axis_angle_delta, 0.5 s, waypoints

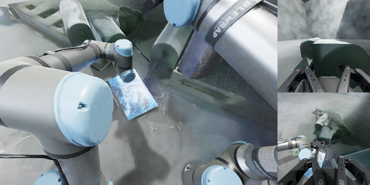R 581 -51 489, 44 49 -75, 74 -67 0, 58. L 719 169 208, 90 42 -10, 43 -90 0, 83. Camera 72 2 745, 49 -3 -87, -2 -100 2

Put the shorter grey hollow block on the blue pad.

right position: 0.1 -0.1 -0.1; rotation: 0.33 0.35 -0.88 0.1; gripper: 5.8
left position: -0.8 1.4 0.6; rotation: -0.08 -0.16 -0.98 4.9; gripper: 8.2
